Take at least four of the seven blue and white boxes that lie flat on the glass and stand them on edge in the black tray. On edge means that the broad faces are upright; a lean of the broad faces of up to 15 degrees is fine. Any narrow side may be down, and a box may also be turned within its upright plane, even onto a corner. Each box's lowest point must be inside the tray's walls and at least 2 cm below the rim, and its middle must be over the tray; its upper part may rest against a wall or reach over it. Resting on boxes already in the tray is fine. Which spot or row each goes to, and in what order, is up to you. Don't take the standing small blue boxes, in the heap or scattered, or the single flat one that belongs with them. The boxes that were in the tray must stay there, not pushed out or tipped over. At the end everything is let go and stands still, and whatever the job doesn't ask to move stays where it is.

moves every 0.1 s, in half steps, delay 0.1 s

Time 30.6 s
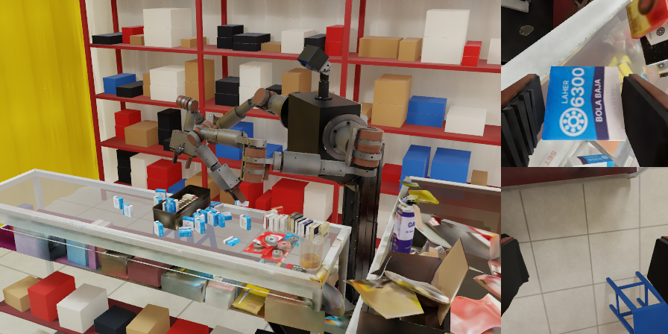C520 R414694803477597490416486552072e450677862 L489683672560578484531459414043e500617633

hold
hold
L482496496493496508500e500492506
L441484486474490531500e502472524
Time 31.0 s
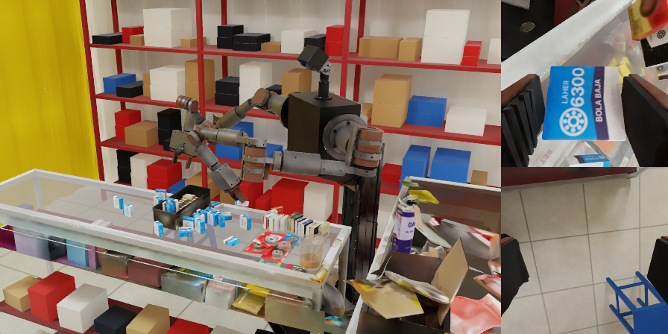C520 R414694803477597490416486552072e450677862 L488683672559579483533457416043e501616634

L396460476454482558500e506450542
L367430475448476575500e512438555
L364404478453476581500e516436557
L389398484462480572500e517446548
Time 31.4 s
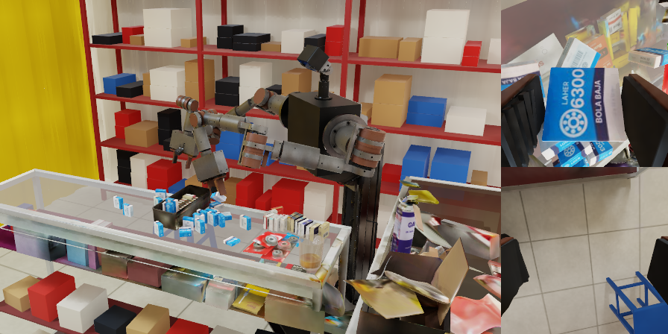C520 R414694803477597490416486552072e450677862 L464672666524589462566456439043e502607641

L432426493478488545500e512466532
L477470498492496516500e506488513
L497496501
hold
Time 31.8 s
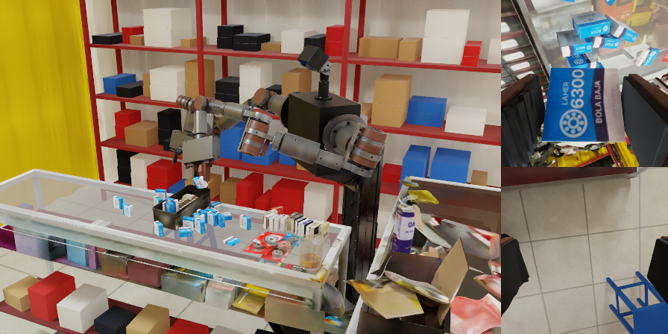C520 R414694803477597490416486552072e450677862 L452660665502586450581469450043e504600647

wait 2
L486506497497498508500e499502502
L453524490488494528500e499510510
L422540486480492546500e498520518
L412544491478496552500e498526523
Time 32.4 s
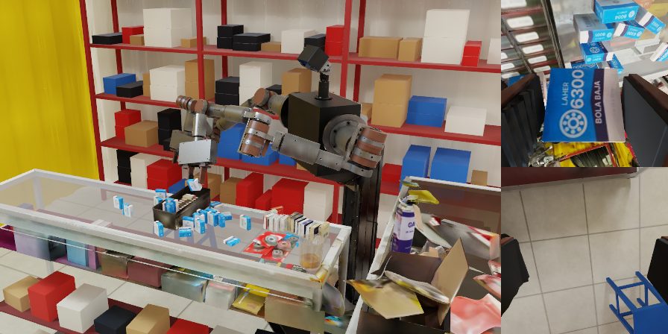C520 R414694803477597490416486552072e450677862 L444663663491583445587479455043e504601649

L419536495484502547500e497524520
L449522499490504528500e499514510
L484508498494502511500e500506506
hold
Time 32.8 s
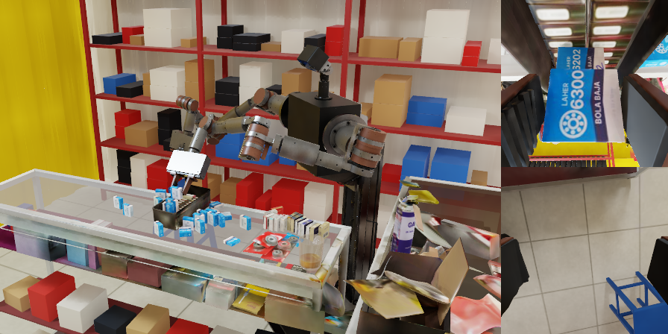C520 R414694803477597490416486552072e450677862 L430670663468571437589500455043e504605652

hold
hold
hold
L499508504
L499518508
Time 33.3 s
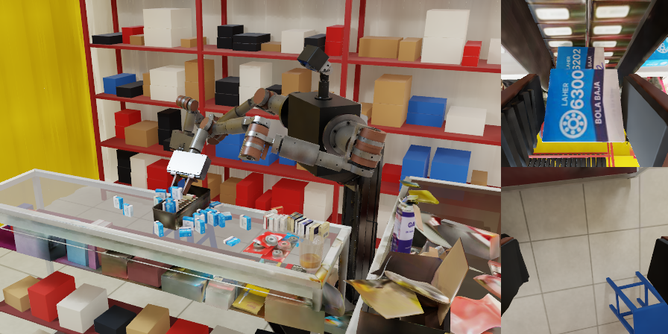C520 R414694803477597490416486552072e450677862 L430670663468570436589500455043e504606653

L501526504
L500528500
L500528500
L500516500
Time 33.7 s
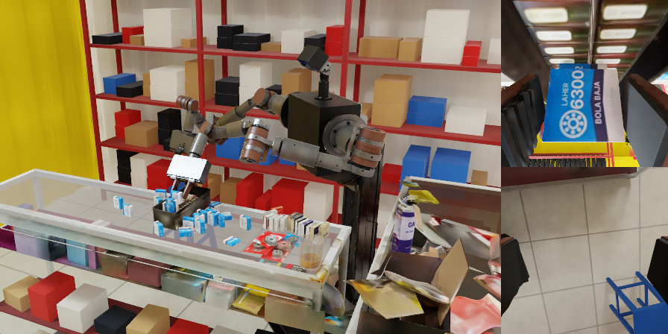C520 R414694803477597490416486552072e450677862 L430675663468570436589500455043e503608654

L500512500
L500512500
L502510501
L500508500
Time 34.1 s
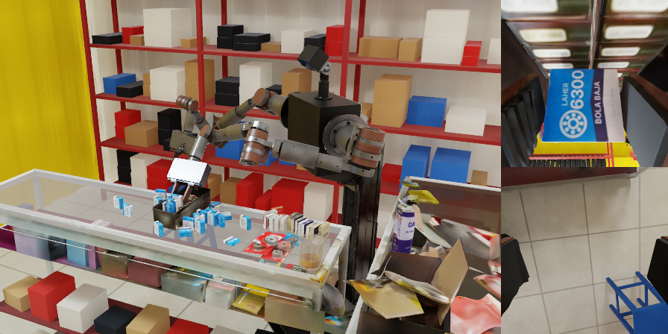C520 R414694803477597490416486552072e450677862 L430678663468570436589500455043e503610654

L500506500e496514492
L500506500e496514492
L500506500503500499514
L500502500503500499508
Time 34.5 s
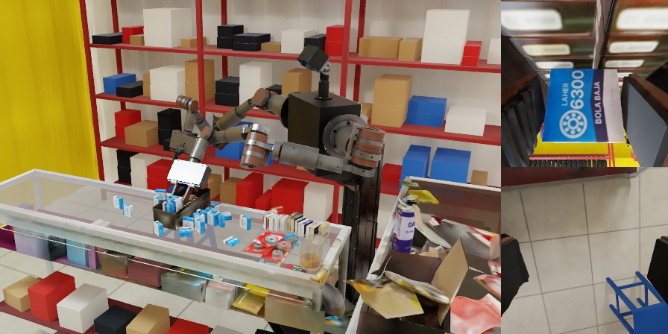C520 R414694803477597490416486552072e450677862 L430679664467570437589501455047e503612653

hold
hold
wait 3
L500486500
L501476498
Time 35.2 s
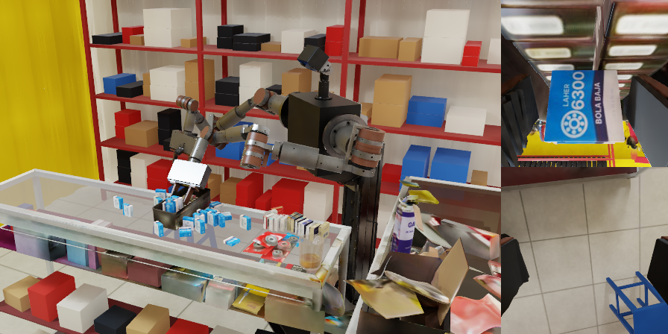C520 R414694803477597490416486552072e450677862 L430679665468571437589501455051e503612653

L500472500
L500472500
L500472500
L500478500
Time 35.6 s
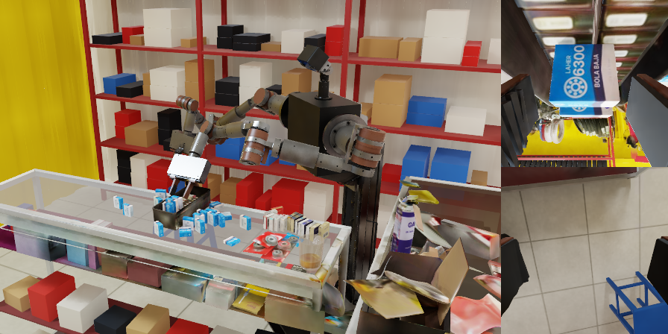C520 R414694803477597490416486552072e450677862 L430674665468571438589501454051e503609653

L504482495502498494500
L510480491504496489500
L512478489507496487500
L513478488507494487500
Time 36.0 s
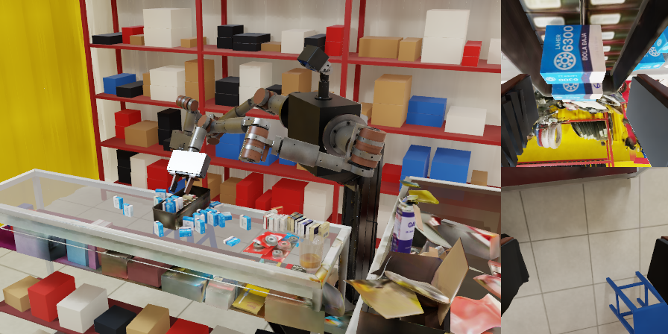C520 R414694803477597490416486552072e450677862 L431669663473574438590496456051e504607653

L508482488506496489500
L510486489505498491500
L515486486505496491500
L516486484505496491500
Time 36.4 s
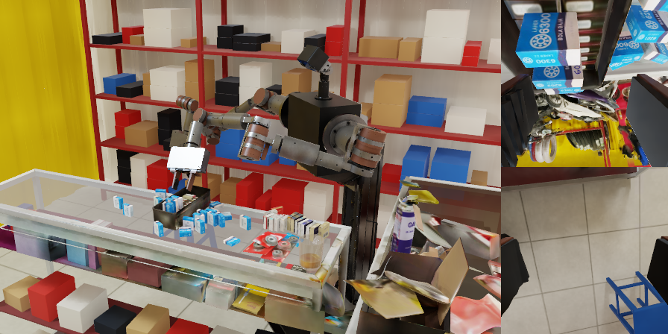C520 R414694803477597490416486552072e450677862 L434665660481578441591491459051e504605651

L514486484505498493500
L515484482505498493500
L517484483505498491500
L516486484505498491500
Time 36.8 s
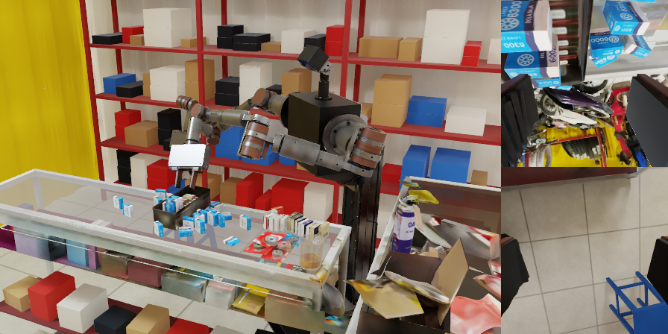C520 R414694803477597490416486552072e450677862 L438662657487582444591486460051e504602646

L507492492
hold
hold
hold
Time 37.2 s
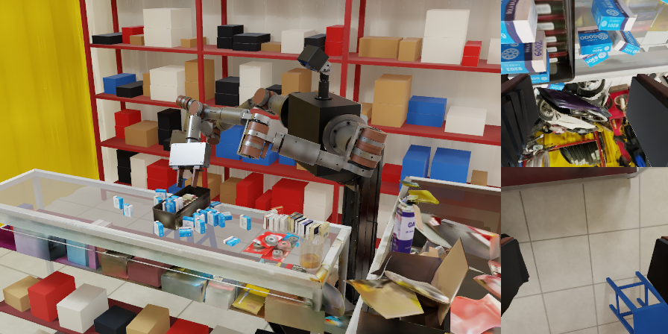C520 R414694803477597490416486552072e450677862 L439661655490583445591484461051e503601643

hold
L507508492505498493500e498504489
L525530471516496478500e494514458
L547552444533494461500e489528418
L568562426550494448500e492542383
L583562419567496443500e501554358
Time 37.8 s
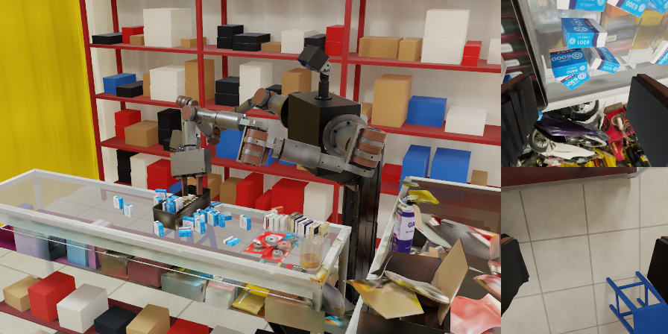C520 R414694803477597490416486552072e450677862 L447668647511591461586472458051e503605632

L592550420578496447500e516566347
L592532420585496456500e533570346
L587514420588498467500e548570356
L577498419583496480500e559564368
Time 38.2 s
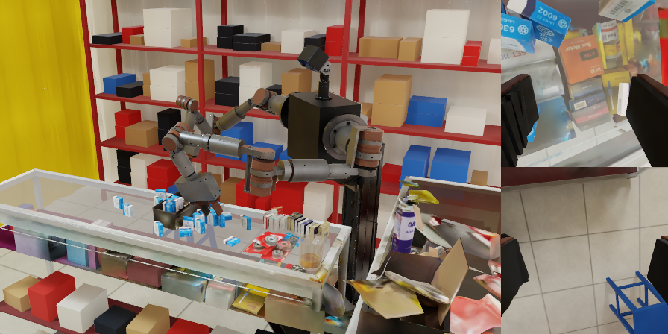C520 R414694803477597490416486552072e450677862 L467677630547587517574472439051e507618601

L562488426571494491500e560554394
L547484438554494498500e550540422
L528490463532496500500e533522454
L510498484510498501500e512508483
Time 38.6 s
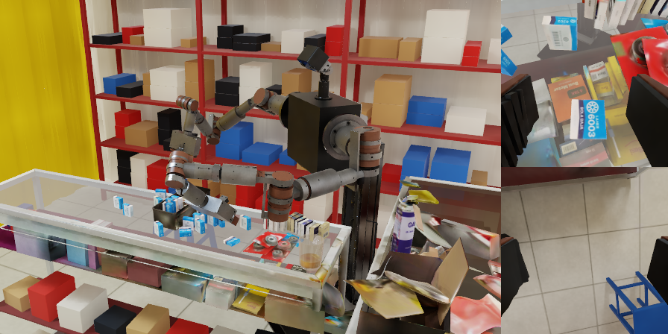C520 R414694803477597490416486552072e450677862 L479674616551566555575498434051e518628580

hold
hold
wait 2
L500512500
L500524500
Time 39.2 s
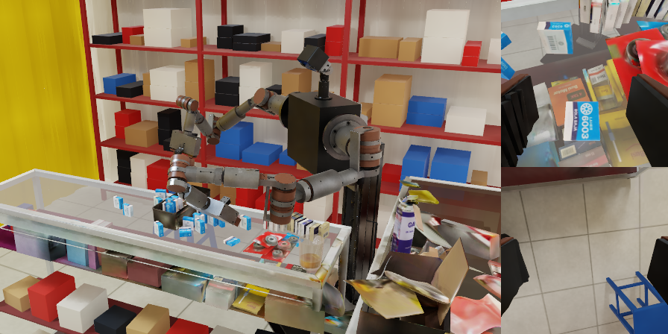C520 R414694803477597490416486552072e450677862 L480674615551565557575500434051e519630578

L499528502
L499526502
L500516500
L500516500
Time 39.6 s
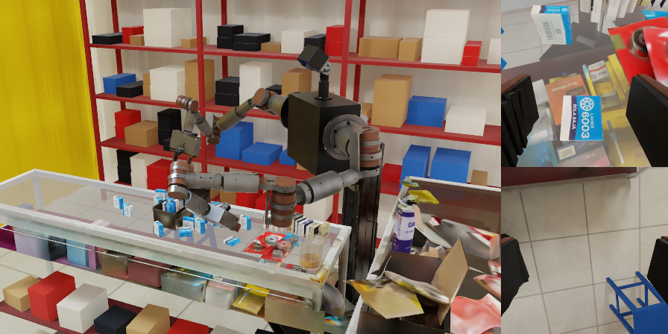C520 R414694803477597490416486552072e450677862 L480679615551565557575500434051e519632579

L500524500
L500528500
L500528500
L502516501
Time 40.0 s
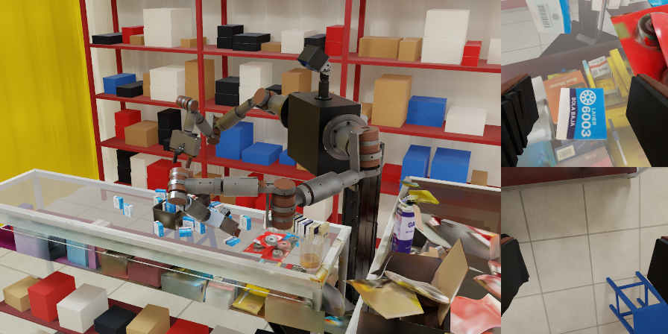C520 R414694803477597490416486552072e450677862 L480684615551565557575500434051e519634579

L500514500
L500522500
L501520503
L500516500
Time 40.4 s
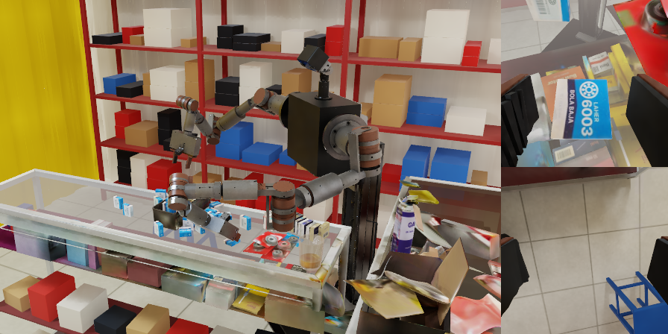C520 R414694803477597490416486552072e450677862 L480688615551564557575500434051e519636580

L500512500
L500508500
L500506500e497492501
L500506500
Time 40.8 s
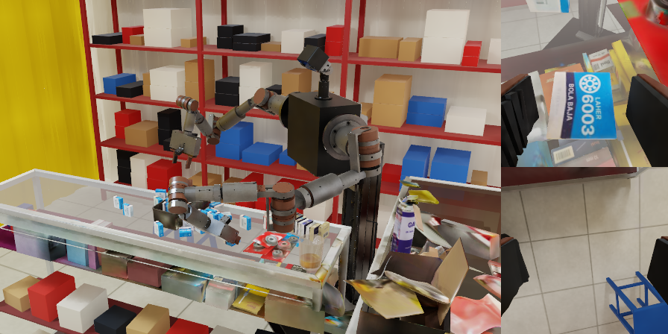C520 R414694803477597490416486552072e450677862 L480691615551564557575500434051e519637580

L501502498500500500495
L500500500500500500495
L500500500500500500491
L500500500500500500491
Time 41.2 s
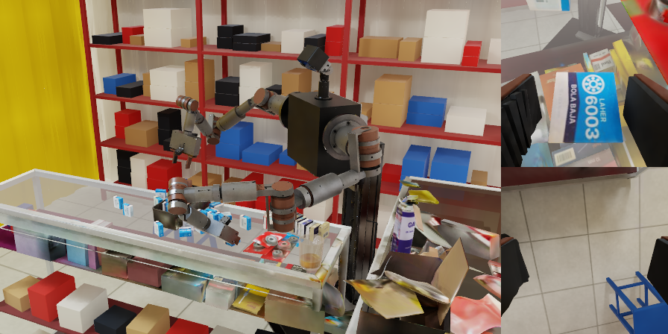C520 R414694803477597490416486552072e450677862 L480691616551564557575500434046e518636581

L500500500500500500491
L500500500500500500491
L500500500500500500491
L500500500500500500495
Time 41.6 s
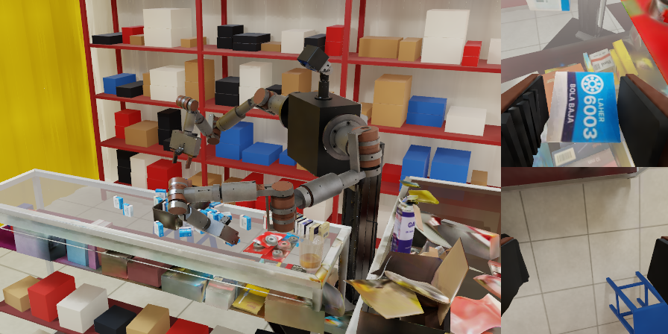C520 R414694803477597490416486552072e450677862 L480691616551564557575500434039e518636581

L500500500500500500495
L500488500500500500495
L500478500500500500506
L501476498484502498500
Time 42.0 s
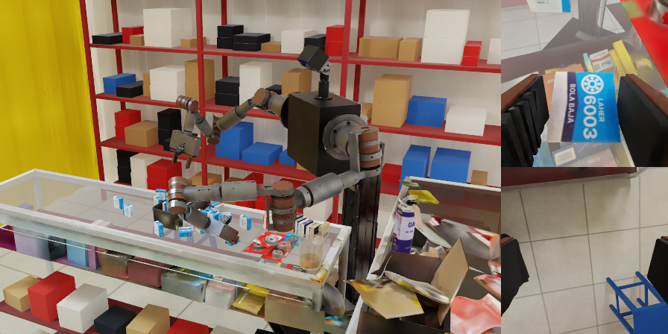C520 R414694803477597490416486552072e450677862 L480690616551565557575500434039e518635581

L499476497467504497500
L499474497464504500500
L499476497463504502500
L501474498462504506500
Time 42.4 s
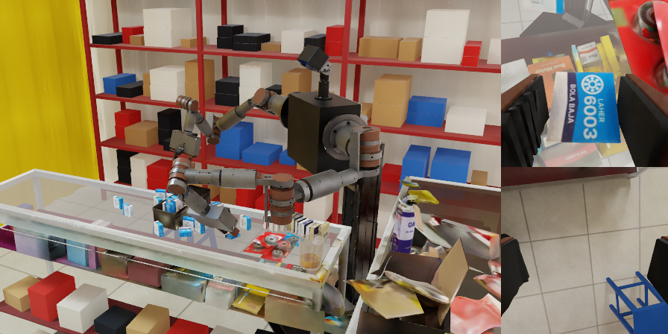C520 R414694803477597490416486552072e450677862 L480685615553575540573483434039e518629580

L499474497463502508500
L499472497467502510500
L499474497469502510500
L501474498469502510500
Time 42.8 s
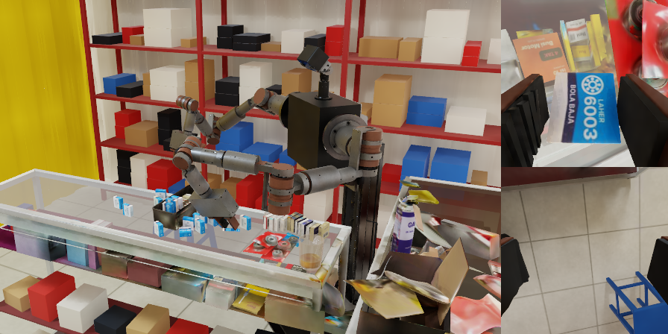C520 R414694803477597490416486552072e450677862 L480680615548586517574470439039e518621580

L499476497470502513500
L497476497471502515500
L499474497471500515500
L500484500484500509500
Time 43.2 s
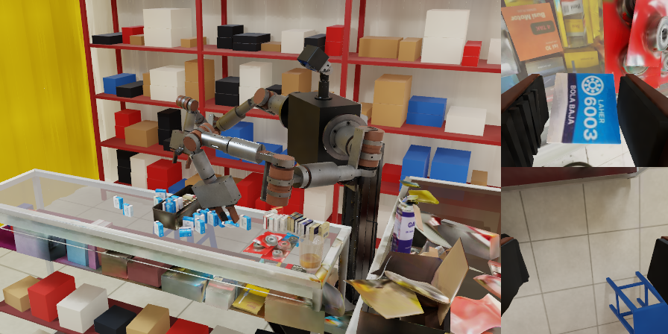C520 R414694803477597490416486552072e450677862 L480674614539592496577465447039e518614580

L500496500
hold
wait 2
L492500506497500501500e495498509
L469500521491500507500e478492533
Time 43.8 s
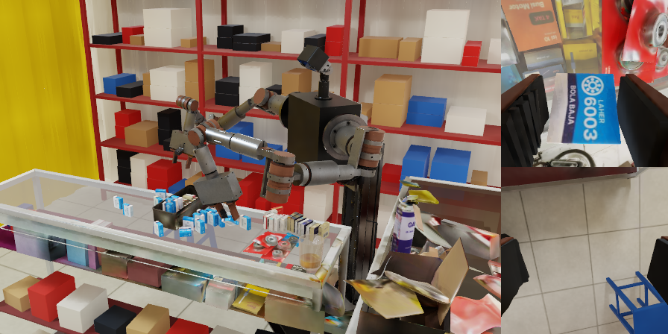C520 R414694803477597490416486552072e450677862 L479673614536593492578465449039e517612582

L442502543483500513500e462484565
L422498566474500519500e449478597
L407494584467500527500e446474623
L400486598465502532500e452472642
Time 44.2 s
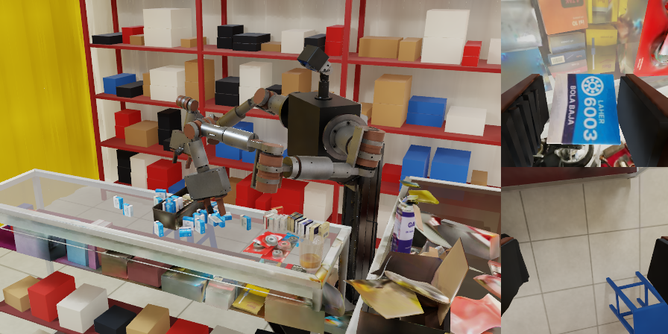C520 R414694803477597490416486552072e450677862 L465673624525594478583467455039e510609597

L400478609466504537500e463474654
L405468619467506541500e478476660
L415460623470508544500e492480656
L428456621472510543500e505486644
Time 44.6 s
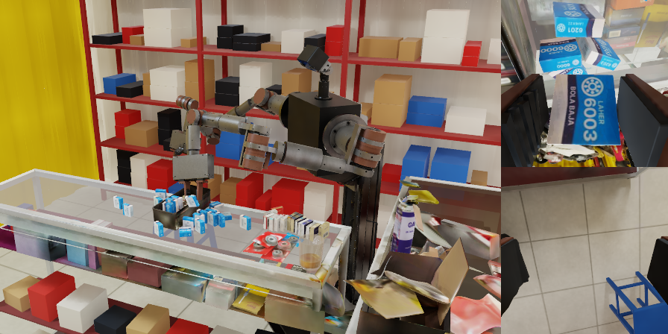C520 R414694803477597490416486552072e450677862 L444668647497589454590482460039e503604628

L451456604479510537500e512492618
L467464582486508529500e515496586
L482478551492506516500e511500555
L495492520496502505500e505500523
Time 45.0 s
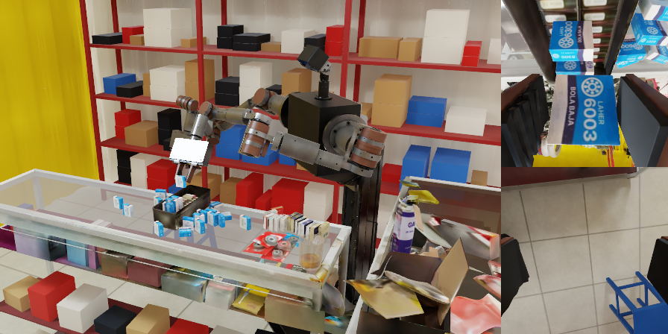C520 R414694803477597490416486552072e450677862 L434660668472577443589499455039e504602651

hold
hold
hold
hold
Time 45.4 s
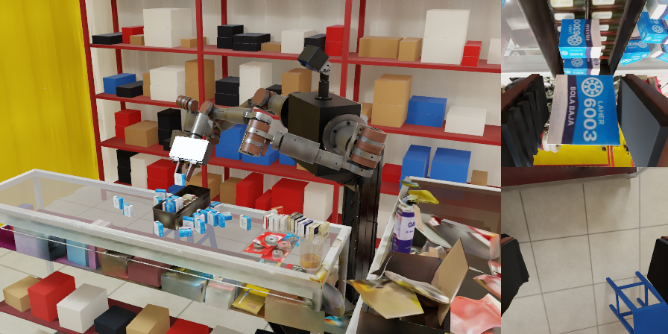C520 R414694803477597490416486552072e450677862 L433659669471576442589500455039e505602653

L499512502
L499524502
L502530501
L502528501
L500520500
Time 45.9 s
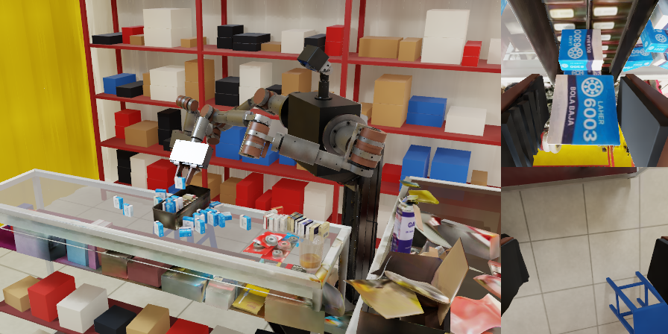C520 R414694803477597490416486552072e450677862 L433663670471576442589500455039e504604653

L500520500
L499526502
L499528502
L500528500
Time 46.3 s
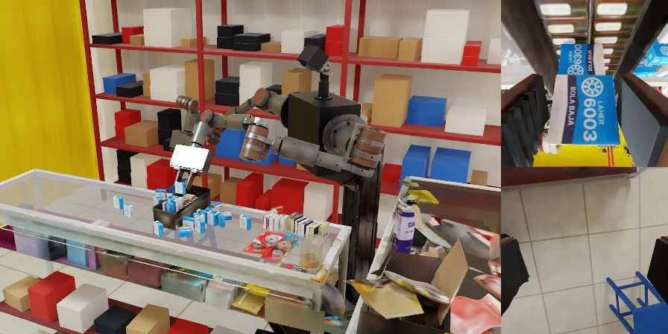C520 R414694803477597490416486552072e450677862 L433668670471576442589500455039e504606653

L500520500
L500520500
L500526500
L502530501
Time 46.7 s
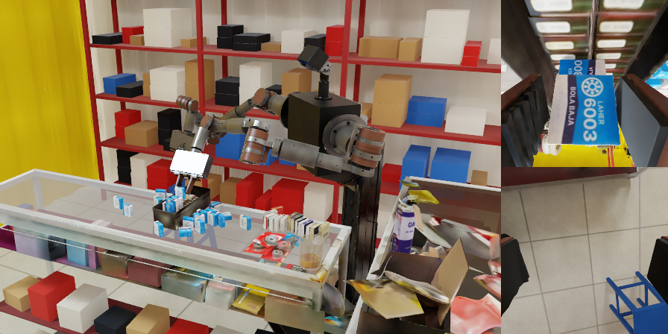C520 R414694803477597490416486552072e450677862 L433673670471576442589500455039e503609653

L502518501
L500512500
L500514500
L500512500
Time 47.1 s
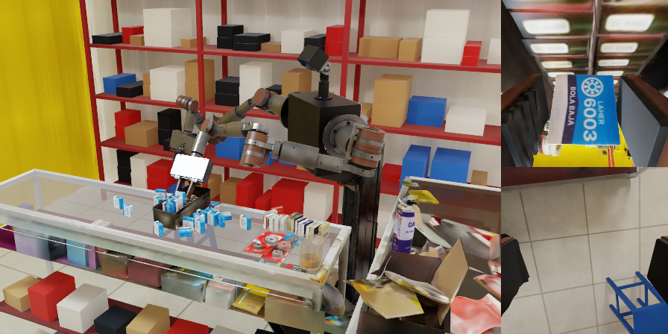C520 R414694803477597490416486552072e450677862 L433677670471576442589500455039e503611653

L500508500
L500506500
L500504500
L500502500500502500514
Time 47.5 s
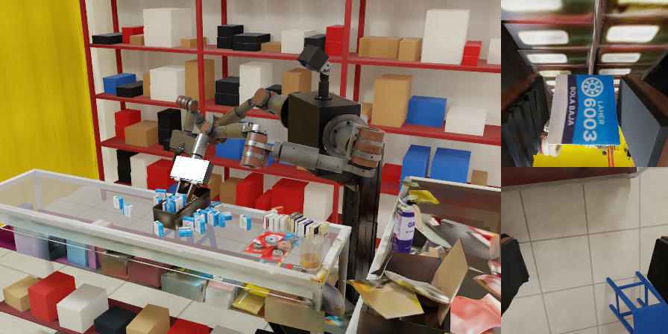C520 R414694803477597490416486552072e450677862 L433679670471576442589500455039e503612653

L500500500500502500508
hold
hold
hold
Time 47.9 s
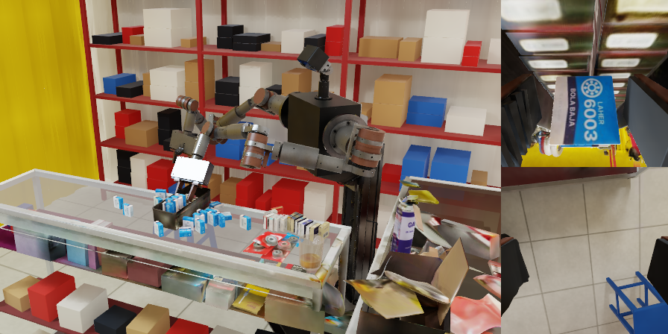C520 R414694803477597490416486552072e450677862 L433679670470576442589500454048e503612653

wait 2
L500488500
L500476500
L500472500
L500474500
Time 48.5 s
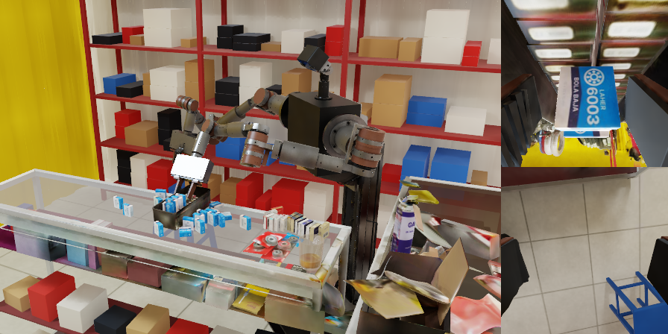C520 R414694803477597490416486552072e450677862 L433677671470576443589501454048e503611653

L498472499
L500478500
L502480505
L503476510
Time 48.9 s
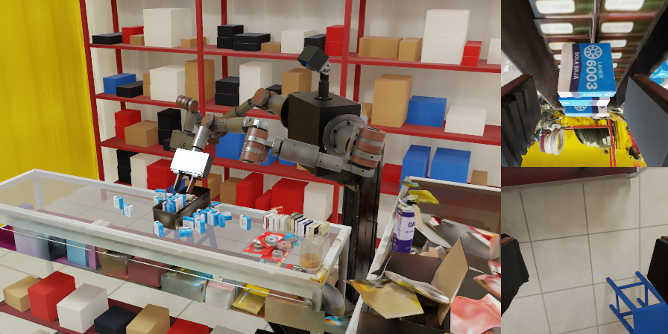C520 R414694803477597490416486552072e450677862 L433671670470576443589501454048e504608653

L505474510
L505474510
L505474510
L505474510
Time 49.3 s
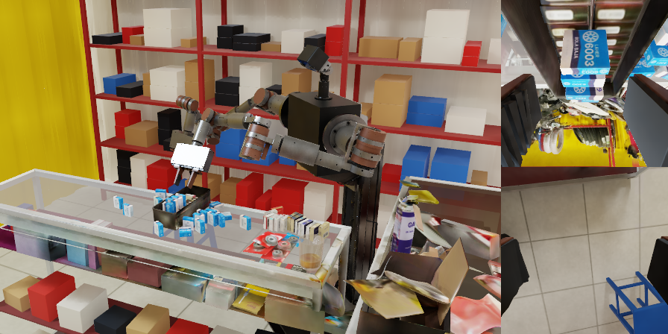C520 R414694803477597490416486552072e450677862 L434666672470576443589501455048e504605654

L503480510
L502490505
hold
hold
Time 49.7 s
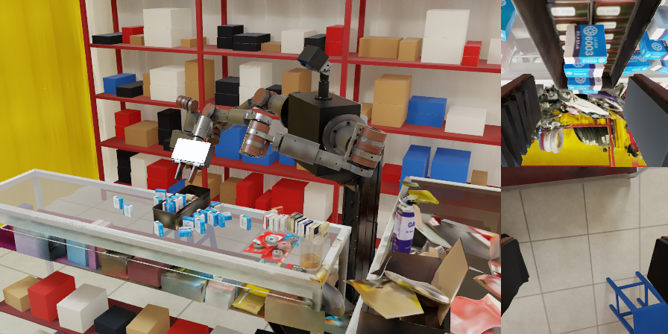C520 R414694803477597490416486552072e450677862 L434662673470576443589501455048e505603656

hold
hold
hold
hold
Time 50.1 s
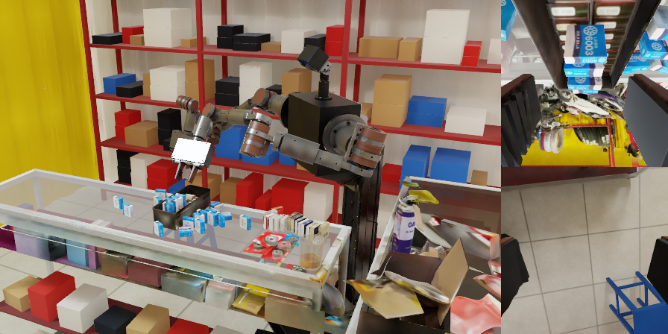C520 R414694803477597490416486552072e450677862 L434662673470576443589501455048e505603656

hold
hold
hold
hold
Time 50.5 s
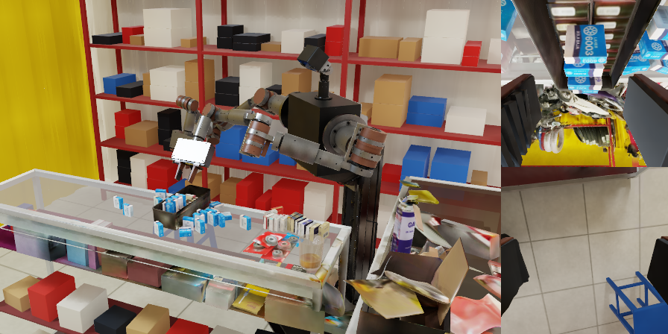C520 R414694803477597490416486552072e450677862 L434662673470576443589501454048e505603656

hold
hold
hold
hold
